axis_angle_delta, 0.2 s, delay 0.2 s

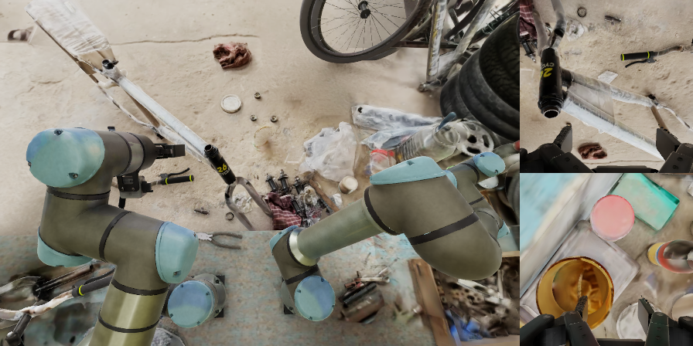R 345 -708 197, 0 0 -100, 79 62 0, 57. L 370 225 588, 49 -3 -87, 1 100 -3, 88. Camera 77 1 1135, 38 -4 -93, -4 -100 3

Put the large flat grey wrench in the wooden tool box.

right position: -0.9 2.2 1.6; rotation: 0.74 0.62 0.28 0.2; gripper: 5.8
left position: 0.0 0.0 2.6
